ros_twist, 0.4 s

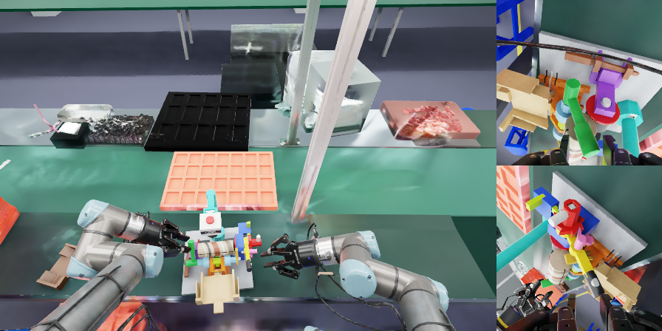R 292 -28 164, 2 88 -48, -70 -33 -64, 30. L 336 239 152, 11 -69 -71, 93 31 -17, 41. Camera -59 10 974, 68 4 -73, 5 -100 0

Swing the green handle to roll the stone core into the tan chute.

right_twist: {linear: {x: 0.000, y: -0.004, z: 0.004}, angular: {x: 0.00, y: 0.00, z: 0.00}}
right_gripper: {position: 0.030}
left_twist: {linear: {x: 0.000, y: -0.007, z: -0.007}, angular: {x: 0.00, y: 0.00, z: 0.00}}
left_gripper: {position: 0.040}
